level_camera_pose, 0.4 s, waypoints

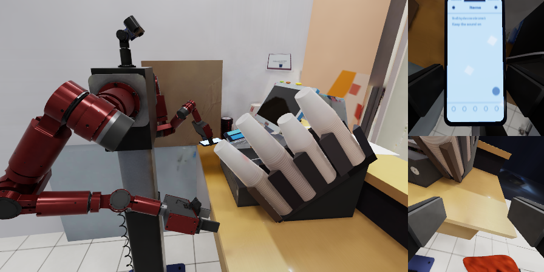R 18 462 500, 91 38 14, 26 -27 -93, 78. L 27 478 1214, 37 91 20, 49 -1 -87, 72. Camera 610, 0 34 94, 100 0 0
R505616375591538514526473407078 L507620554537591520549499413072

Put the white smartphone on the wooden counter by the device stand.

R505616375591538514526473407077 L506635569538591518544500410031
